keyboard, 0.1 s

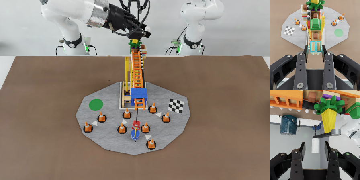R 52 438 589, 83 51 23, -28 1 96, 46. L 11 489 748, 4 82 -57, -100 1 -5, 34. Camera 890, 3 81 59, 100 -3 0

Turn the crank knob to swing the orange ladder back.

R> a1 L> r1 w1 x1
